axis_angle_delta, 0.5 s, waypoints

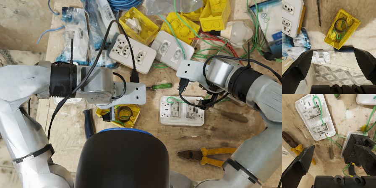R 280 -170 92, -1 0 -100, 94 -34 -1, 81. L 235 82 127, 17 2 -99, -98 -10 -17, 81. Camera 17 -15 883, 30 2 -95, 7 -100 0

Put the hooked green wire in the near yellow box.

right position: 0.0 0.0 0.0; rotation: 0.87 0.49 -0.10 0.1; gripper: 8.2
left position: 0.0 0.1 1.0; rotation: 0.09 0.76 0.64 0.2; gripper: 8.2
